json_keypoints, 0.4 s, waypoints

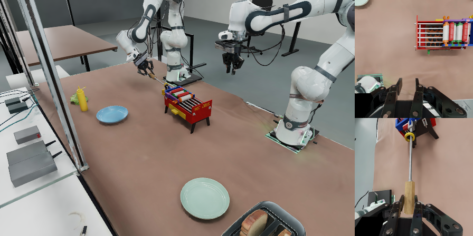R 294 -421 163, -44 34 -83, 86 -8 -50, 25. L 154 178 339, 0 0 -100, -5 -100 0, 32. Camera 1126 908 806, -53 -65 -55, -78 63 0
{"right": {"points": [346.7, -462.1, 262.9, 274.1, -419.2, 174.6, 312.9, -422.9, 152.4]}, "left": {"points": [153.6, 178.5, 459.2, 152.5, 152.3, 339.3, 154.9, 204.1, 339.1]}}

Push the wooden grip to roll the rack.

{"right": {"points": [348.4, -457.6, 259.4, 284.9, -415.8, 165.9, 302.1, -417.2, 155.8]}, "left": {"points": [153.4, 178.5, 459.0, 152.6, 152.5, 339.1, 154.9, 203.8, 339.0]}}
